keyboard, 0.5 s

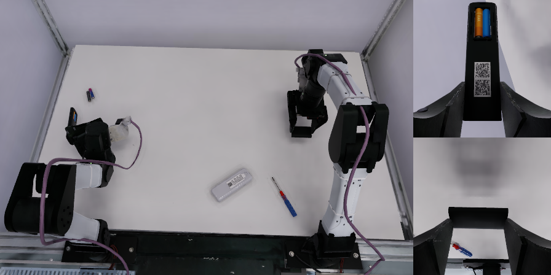R 297 880 529, -3 100 -2, 100 3 -5, 62. L -405 859 497, -53 36 76, 18 93 -32, 40. Camera 945, 0 87 49, 100 0 0

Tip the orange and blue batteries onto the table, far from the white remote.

R> x11 L> a3 r9 w3 i2 q1 x15
